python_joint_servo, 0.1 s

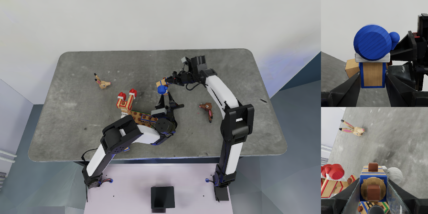R joints 15 114 97 -33 -47 18, 456 -52 192, 23 82 -53, 35 -57 -74, 31. L joints -61 128 64 88 -63 -4, 375 -37 189, 99 8 14, 0 -89 45, 31. Camera -90 -9 918, 48 0 -88, 0 -100 0
right.servo_j([0.270, 1.983, 1.698, -0.578, -0.813, 0.307])
right.gripper.move(0.031)
left.servo_j([-1.064, 2.237, 1.115, 1.539, -1.102, -0.076])
left.gripper.move(0.031)

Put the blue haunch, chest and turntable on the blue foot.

right.servo_j([0.251, 1.945, 1.591, -0.392, -0.889, 0.524])
right.gripper.move(0.000)
left.servo_j([-1.042, 2.247, 1.137, 1.488, -1.072, -0.090])
left.gripper.move(0.000)
